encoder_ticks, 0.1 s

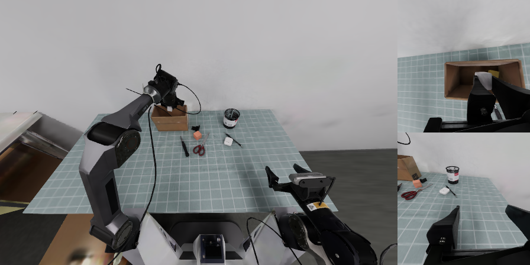R joints -2 1 1 8 25 -12, 175 -287 125, 93 1 -37, 5 -100 8, 100. L joints -19 121 -116 22 68 -21, 511 191 160, 44 20 -88, -1 -97 -23, 26. Camera 19 30 564, 61 1 -79, 0 -100 -2
2026,2056,2055,2141,2328,1915,100,1829,3422,726,2302,2821,1808,26

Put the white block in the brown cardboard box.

2026,2056,2055,2141,2328,1915,100,1841,3472,710,2322,2816,1806,0
